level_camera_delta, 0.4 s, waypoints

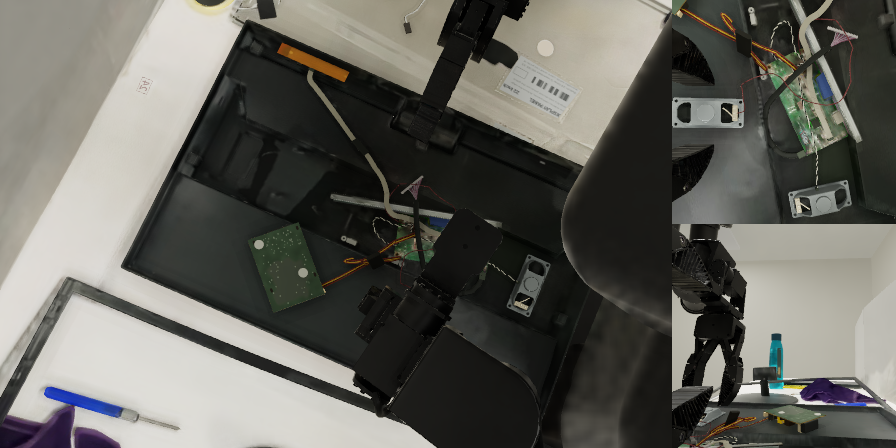R 94 836 264, -42 -11 -90, -6 99 -9, 83. L 80 925 58, 11 99 13, 82 -1 -57, 53. Camera 980, 0 98 18, 100 0 0

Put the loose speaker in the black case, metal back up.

R499501500500500500501 L485450485530499481536
